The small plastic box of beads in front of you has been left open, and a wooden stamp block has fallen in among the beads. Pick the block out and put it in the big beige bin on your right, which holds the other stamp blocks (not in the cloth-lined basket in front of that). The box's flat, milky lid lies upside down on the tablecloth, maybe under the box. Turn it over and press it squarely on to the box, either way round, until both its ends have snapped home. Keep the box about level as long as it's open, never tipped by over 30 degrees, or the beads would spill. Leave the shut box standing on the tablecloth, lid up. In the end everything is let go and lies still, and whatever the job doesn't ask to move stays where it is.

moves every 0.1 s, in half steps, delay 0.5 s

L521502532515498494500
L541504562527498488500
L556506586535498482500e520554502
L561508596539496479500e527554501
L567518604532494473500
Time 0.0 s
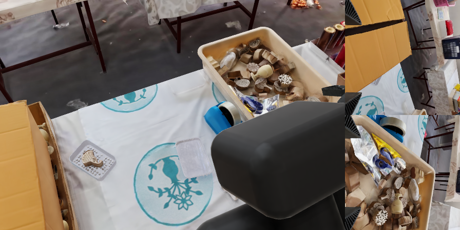C553 R604677399445559559573499568108e615667285 L409612295499561580600501500109e443610188

L568520613528492471500
L563522616518490472500
L561526615511490472500
L554528611501488473500
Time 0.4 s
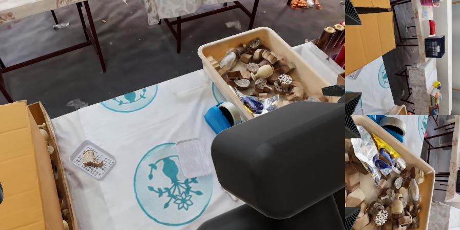C553 R604677399445559559573499568108e615667285 L418612311501540592600491503109e444618189

L549532607492486472500
L542534602487486475500
L536540596482484477500
L526544588475482479500
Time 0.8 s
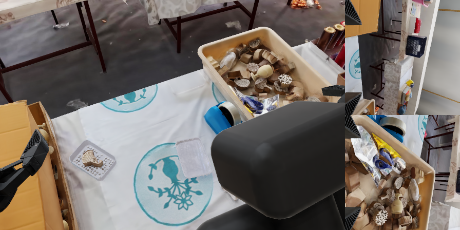C553 R604677399445559559573499568108e615667285 L428615334498525597595472510109e439621196

L521544583473482480500
L513548576470480484500
L510554573466478487500
L506566565464476488500
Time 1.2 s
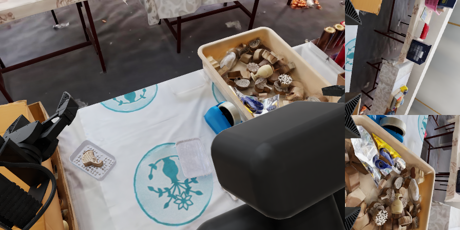C553 R604677399445559559573499568108e615667285 L434621355490533594586456525109e421610214

L504574558461476489500
L500588544461476491500
L498598533460478495500
L497616509460480499500
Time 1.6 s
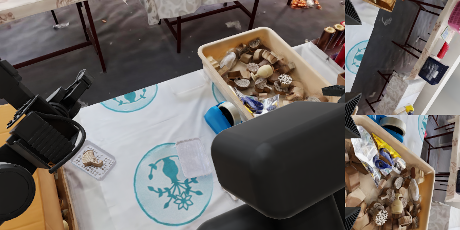C553 R604677399445559559573499568108e615667285 L437630370483554582574452547109e410592241

L495622496463482503500
L494632473468488506500
L492634460474490508500
L493634445475494511500
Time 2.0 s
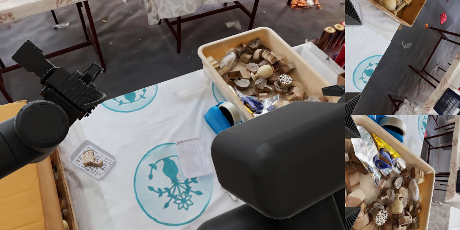C553 R604677399445559559573499568108e615667285 L438648379475576559561465571109e412581268

L494630441479496512500
L495612444484498511500e507558523
L496596448486500510500e507554517
L499566464492500506500
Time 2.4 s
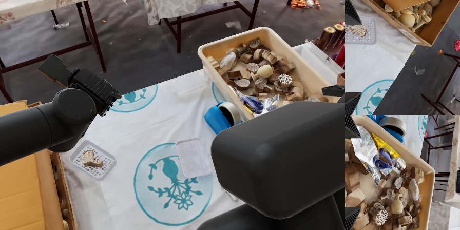C553 R604677399445559559573499568108e615667285 L437672376467586539554483582109e417585283

L499544477494500504500
L497520489
L497508495
hold
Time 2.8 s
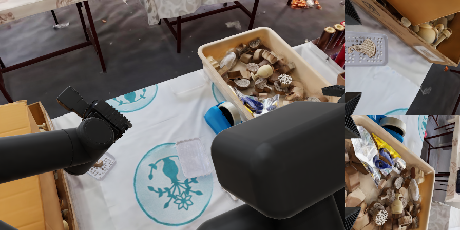C553 R604677399445559559573499568108e615667285 L435694366459586529554497584109e419593289

hold
Le510478516
Le522454530
L499496502e530442537
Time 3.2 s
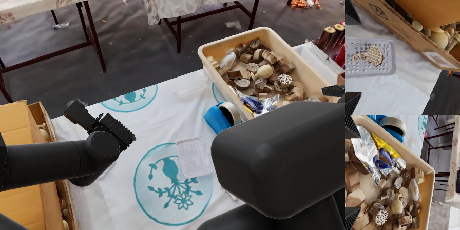C553 R604677399445559559573499568108e615667285 L436699363458586527554500584109e420596292

L497496501e528452530
L494498498
L492500497
L494500498
hold
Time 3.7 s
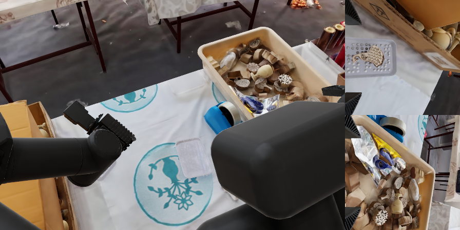C553 R604677399445559559573499568108e615667285 L436699363458587527554500584109e422592294

hold
hold
hold
hold
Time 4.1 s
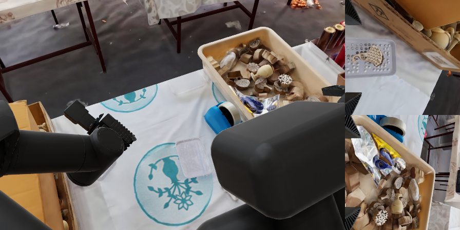C553 R604677399445559559573499568108e615667285 L436699363457586527554500584109e424589296

hold
L492522504
L482544509
L476560509
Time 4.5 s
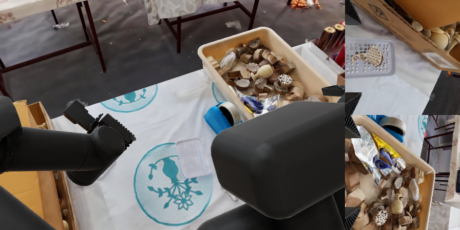C553 R604677399445559559573499568108e615667285 L435699363457586527554500584109e425588297

L474564508498498499500e494560498
L481558506e494560494
L485554501
L495540503
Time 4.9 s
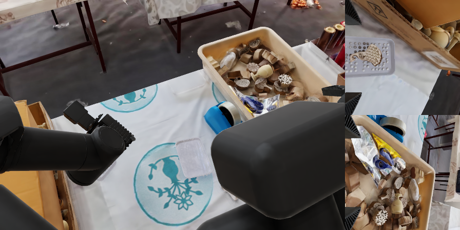C553 R604677399445559559573499568108e615667285 L434703364457586528554500584109e425591298

L497532501
L500524500
L500516500
L502508501500500500470e497516495
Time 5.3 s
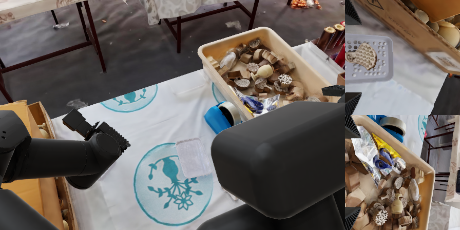C553 R604677399445559559573499568108e615667285 L430714366457586527553500585109e425599298

L501502503502500501470e496512492
L501502498500498500473
L498502499500498500485
L500500500500498500489
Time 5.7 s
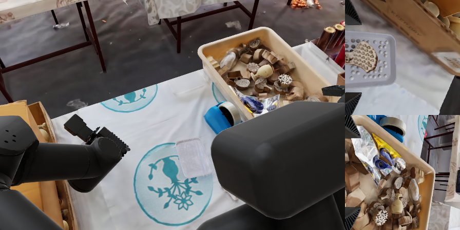C553 R604677399445559559573499568108e615667285 L429719366457586527553500585109e426603299

L500500500500500500489
L501500498500500500489
hold
hold
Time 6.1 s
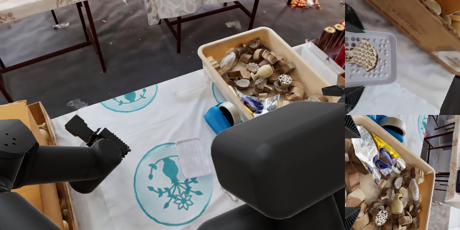C553 R604677399445559559573499568108e615667285 L430719366457586527553500585090e426604298

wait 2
L505486497
L512472496
L534464494500506500490
L552464490502512501490
L570480481501522498490
L580492476500530500490
L583500473500534500490
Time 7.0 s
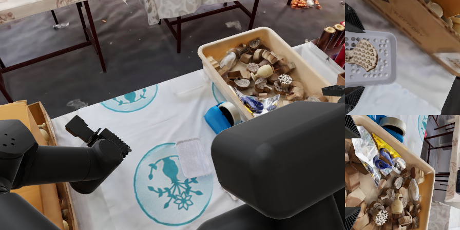C553 R604677399445559559573499568108e615667285 L431717365457586526553501585090e426603298

L585502471500534500490
L583502471500534500490
L587502472500534500490
L583506473500532500490
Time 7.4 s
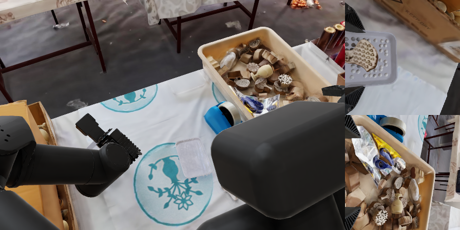C553 R604677399445559559573499568108e615667285 L446713361462586534566500575090e426600299

L578508473500530500490
L563516475497522501490
L549522480497514501490
L529524489500508500490
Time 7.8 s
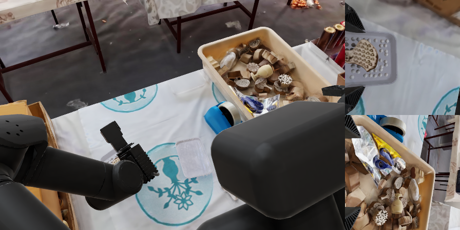C553 R604677399445559559573499568108e615667285 L461713356470586541581499559090e429600302

L513526494
L501518498
L501510503
L499504504
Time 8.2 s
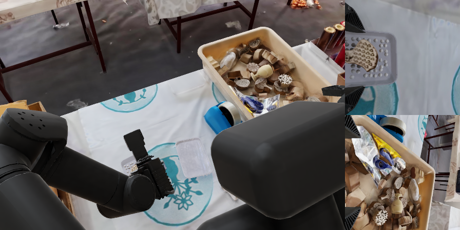C553 R604677399445559559573499568108e615667285 L475715351477586545589500545090e434601307

hold
hold
hold
R458502494499490504500 L499502502500500500519
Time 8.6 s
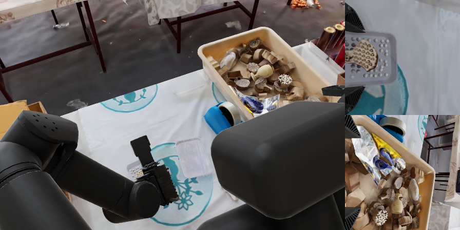C553 R604677399445559559573499568108e615667285 L476719350478586545590500544090e436604308

R415502489496478507500 L500502500500500500519
R382500482495470509500 L500494500500500500517
R374498479496468507500e519494513 L500486500500500500509
R368498473496466507500e524492516 L501462498
R373500469495466503500 L501442496
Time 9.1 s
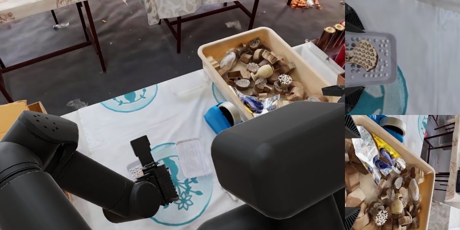C553 R599677398442559556570501571108e615667286 L476719351478586545590500544096e436604308

R372500466496464501500 L498424512504496501500
R368496465497464501500 L489416526506490502500
R370496459498464499500 L470416558513482500500
R372496455499462497500e504494552 L456420582516478501500
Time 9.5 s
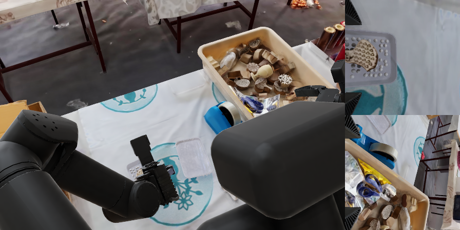C553 R577677395429557542555507583108e616666289 L476717350478586545590500544109e435602308

R375500452502462494500e502492558 L443420595516472501500
R379508452503464492500 L442416599517468499500
R381520446501464490500 L436410597520468496500
R383526445504462489500 L436406591518468496500
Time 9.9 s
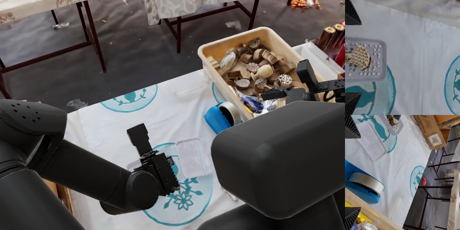C553 R552677387421557522534510594108e617666296 L473702354474585546586499550109e433594306

R385532441504462487500 L435400582517466493500
R389538440505462485500 L438394580520468492500
R392542437508462482500 L440400567518470491500
R395546436511462480500 L446406556516472490500
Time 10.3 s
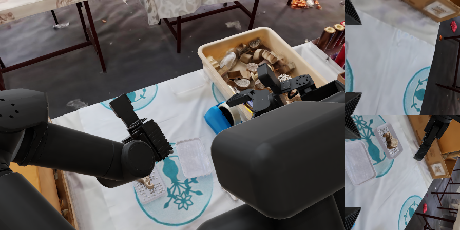C553 R527679377421561502509508599108e616664307 L462687372464580549574492567109e430588303

R397548434511462478500 L462430538511480491500
R399550435514462477500 L475450525508488494500
R416544443514466477500 L489476509503494497500
R432538450511472480500 L497488503e493510496
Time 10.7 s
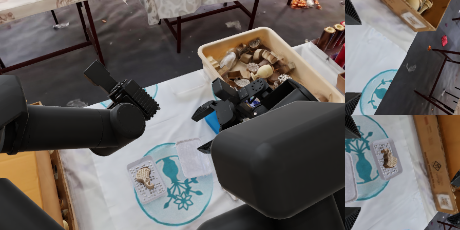C553 R506687365430570485484505599108e608663319 L449669387457576548556481580109e428583300

R455526470509482486500 Le493514496
R470518482507488492500
R487508494503494497500
R495502496
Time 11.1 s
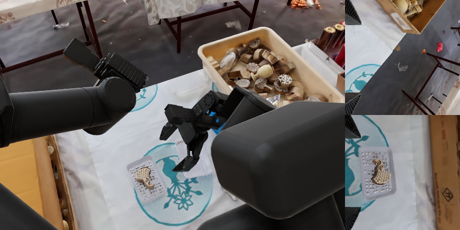C553 R487697353446581476460501592108e595660330 L443659392456576548547474584109e427581298

hold
hold
hold
hold
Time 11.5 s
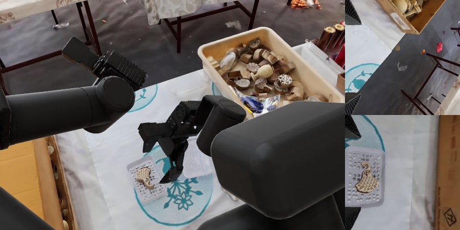C553 R480701348454585475452500588108e586658334 L443659392456576548547474584109e427582298

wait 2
R492526497500502500475
R482550496500504500475
R485560493499502497478
R490554492498502499489
R495544496
R501540496e504500501
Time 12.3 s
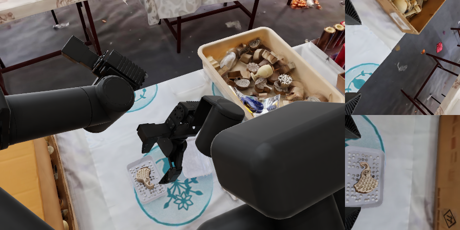C553 R479702349454585476452499588106e585658333 L443658392456576548547474584109e427582298

R502528501e506496508
R504520506
R501510503501500498471
R502504501501500498471
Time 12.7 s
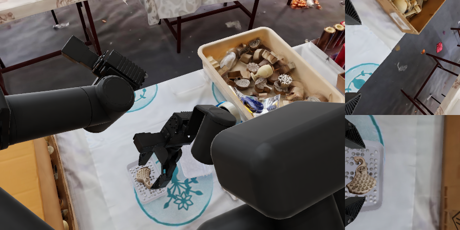C553 R477712348454585476454500589083e584660331 L443658392456576548547474584109e427582298

R500500500500500500476
R500500500500500500487
R500500500500500500487
R502502501500500500487
